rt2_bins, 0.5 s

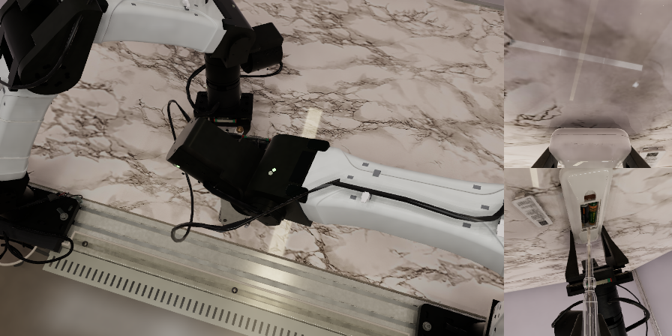R 164 52 141, 61 31 -73, -25 95 19, 12. L 231 95 15, -33 -10 -94, 24 -97 2, 51. Camera -101 -39 701, 39 9 -92, 28 -96 2

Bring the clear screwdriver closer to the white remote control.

0 126 130 124 128 128 129 255 128 128 128 128 128 128 174
